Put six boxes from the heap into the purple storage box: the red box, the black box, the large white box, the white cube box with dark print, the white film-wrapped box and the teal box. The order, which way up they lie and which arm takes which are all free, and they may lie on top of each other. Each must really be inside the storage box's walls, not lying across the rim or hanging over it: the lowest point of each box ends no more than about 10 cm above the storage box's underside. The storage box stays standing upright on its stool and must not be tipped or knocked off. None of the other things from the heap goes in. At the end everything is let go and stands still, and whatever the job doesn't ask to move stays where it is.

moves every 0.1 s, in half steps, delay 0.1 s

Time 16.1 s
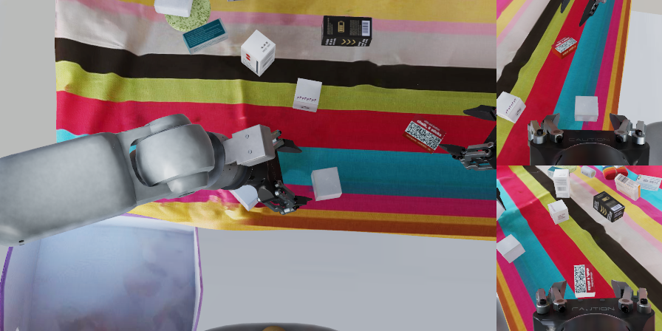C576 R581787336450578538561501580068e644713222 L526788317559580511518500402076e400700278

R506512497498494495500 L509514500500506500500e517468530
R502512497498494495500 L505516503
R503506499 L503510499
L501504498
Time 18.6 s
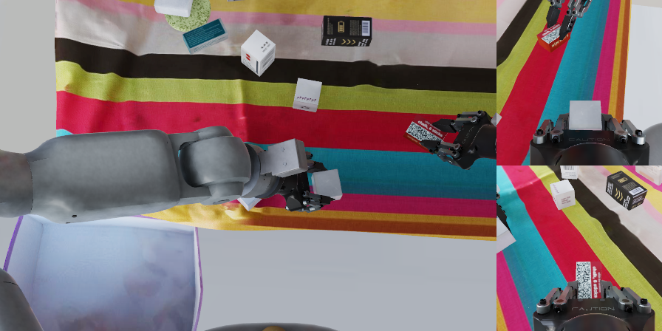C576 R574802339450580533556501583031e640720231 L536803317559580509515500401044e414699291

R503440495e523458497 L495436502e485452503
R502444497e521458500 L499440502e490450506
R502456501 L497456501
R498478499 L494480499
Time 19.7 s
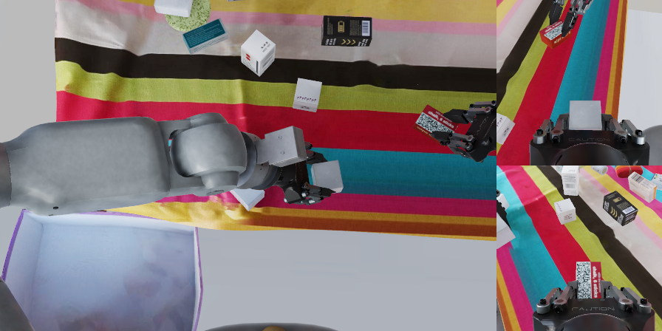C576 R575790338450580533556500583031e644712230 L535791317559580509515500401044e411691291

hold
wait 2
R491496495 L485492498502496501490
R484492491 L469484494502494501490
R477490484 L451482486500490500490
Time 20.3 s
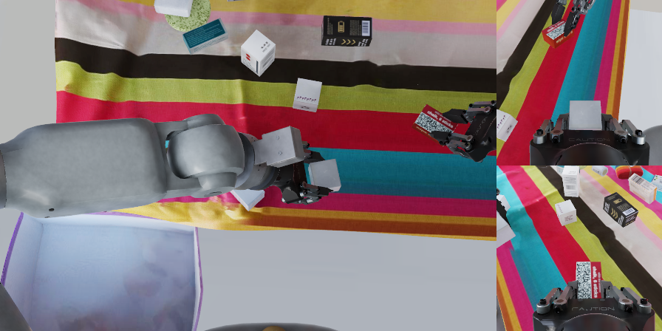C576 R574789338449579534556500583031e644712230 L533789317559580511517501401044e409689290

R471490482501498498490 L439484482500488500490e451468461
R468490480e508484502 L433490476498488499490e449468455
R468490480e507482504 L436494475498488499490
R470492481 L433502476500486500490
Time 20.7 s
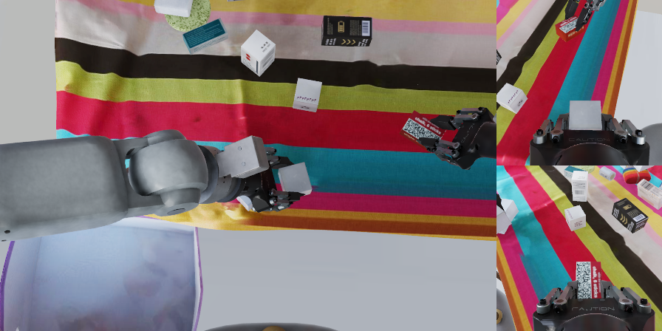C576 R568787334450580534555500583031e645711229 L520786314558580516526501403044e399685281

R465494480500496500490 L435500477500484500490
R466498479 L434504474498484499490
R466500479 L436506475498484499490
R465500476e505488507 L433508476500482500490
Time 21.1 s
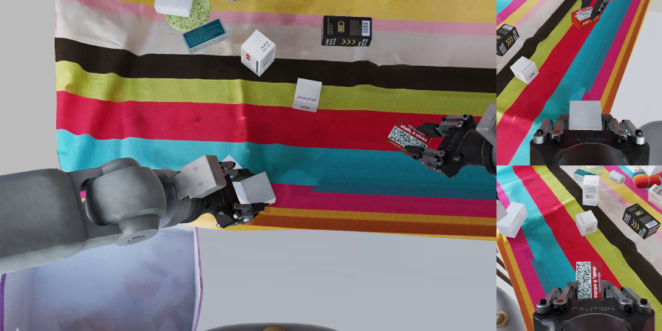C576 R562786331450580533554499584031e645710229 L506786311556580523537501407044e388683268

R463500477e506484510 L436506475500482500490
R468500480498496499490 L435508473498482499490
R468500480 L436506475498480499490
R467502481 L433508476497480501490
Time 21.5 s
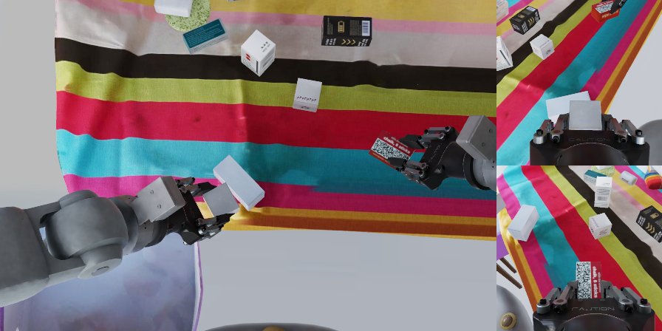C576 R556786326449580532553500585031e646709230 L492787307552580530549501413044e381681253

R463504479500498500490 L436506475500482500490
R463504477e501494510 L435506477500480500490
R466504479500496500490e504488514 L434508474498478499490
R470502481 L435508477498480499490
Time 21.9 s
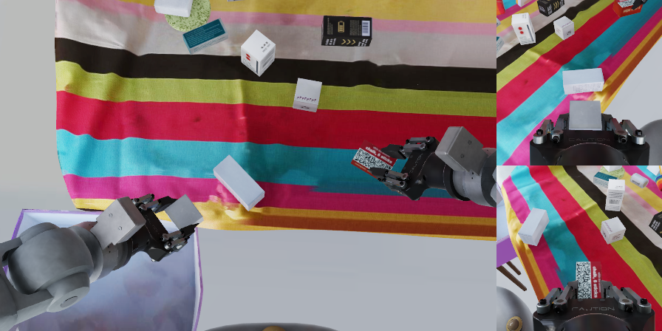C576 R549787322449580531552501585031e645710231 L478788303547580538562501421044e376679236

R467502481 L433508476498480499490
R464502478 L435506477500480500490
R464504475500496500490e499498513 L433508476500478500490
R465504476e500494516 L435508477498478499490
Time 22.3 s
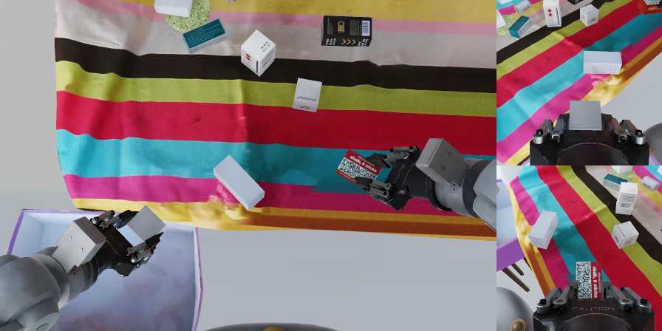C576 R542787318448580531551500586031e644711233 L464789299541580545573501431044e375676220

R469502482 L432510478497480501490
R463502479500496500490 L434516479500480500490
R456502475 L433520480500480500490
R463500479 L433530480497480501490
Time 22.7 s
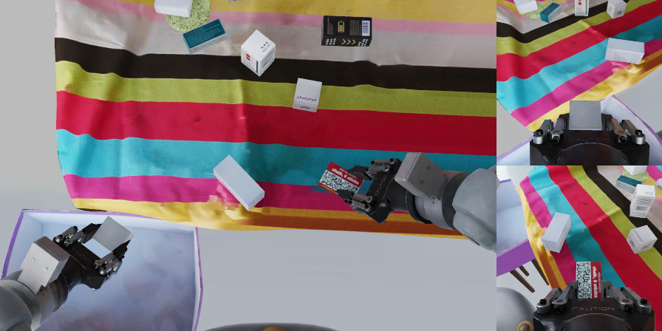C576 R536788314448580530550500587031e644711236 L451791295534579550582501443044e376673208

R470500481 L435534484499480502490e501484494
R479500488 L438544483499480502490e498490512
R483500490500496500490 L444548489500482500490
R491500495 L453558494498484499490
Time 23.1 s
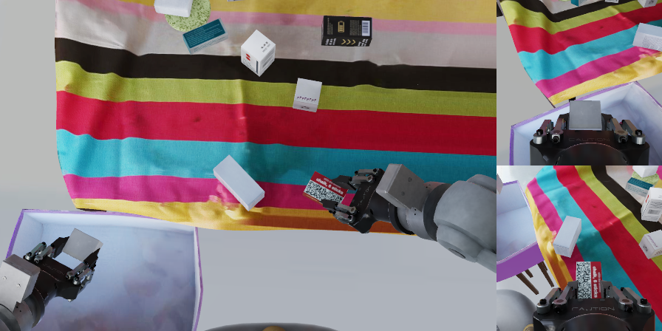C576 R530788311448580529549500587031e644710240 L438798293526579555590501456044e377671207

L458566492497484501490
Re506482515 L469570498499484502490
Re505476519 L476572498497484501490
L486574501497486501490
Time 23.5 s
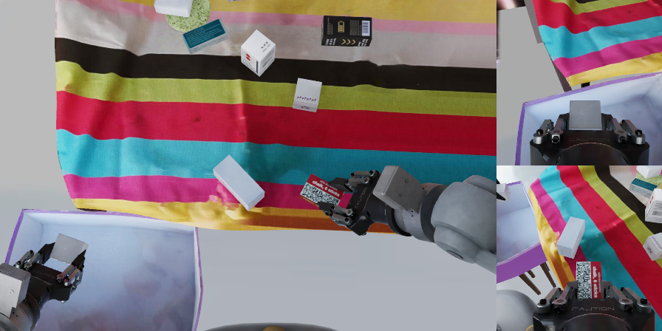C576 R529788310447580529548500588031e644708242 L431810294519579558595500468044e375676219

L489574503499488502490
L495574504497490501490
Re504482514 L496572507497490501490
Re505478516 L498544503499494502490e511538534
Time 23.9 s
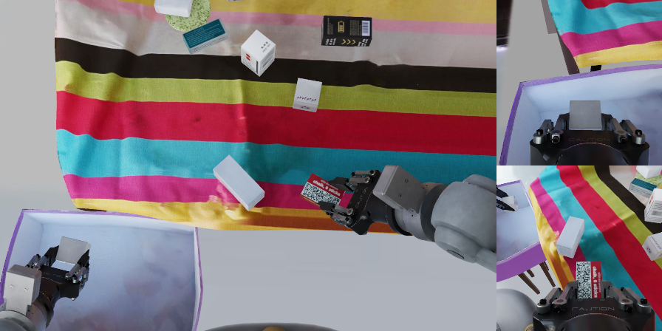C576 R529788310447580529548500588031e644707243 L429824295514580559597500477044e377685237

L498538503e510534519
L498540508502496501490
L500536509
L500532504
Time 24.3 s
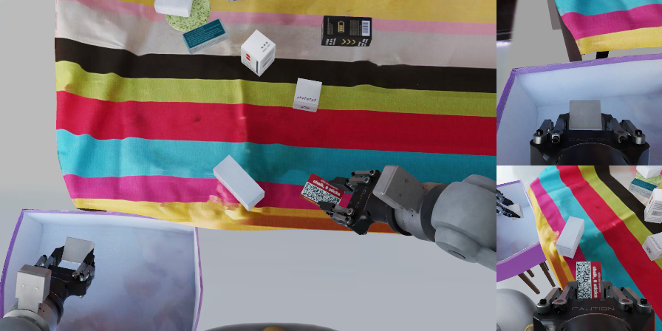C576 R529788310447580529548500588031e644704245 L429832296512580559598500480044e379692244

Re502480513 L497528505
Re502478517 L502524504
L501520503
L502516501
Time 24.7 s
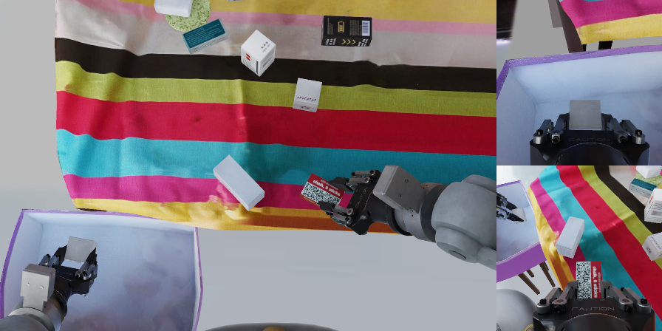C576 R529788310447580529548500588031e645702247 L429838297511580559598501481044e381696247

L502514501
L502514501e502512497
Re502482513 L502514501e501512494
Re501480514 L500510500500500500522
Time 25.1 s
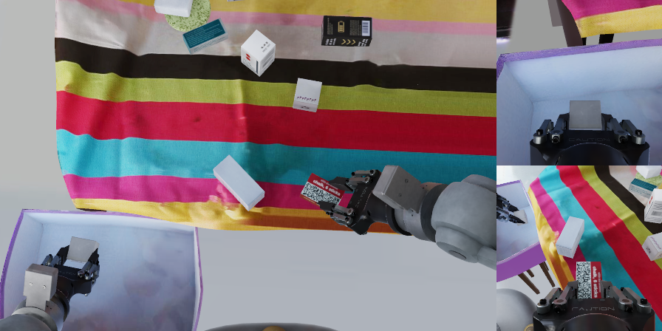C576 R529788310447580529548500588031e645701247 L429840298511580560598501481044e382699248

L502508501500500500522
L503506499498500499519
L501504498498500499506
hold
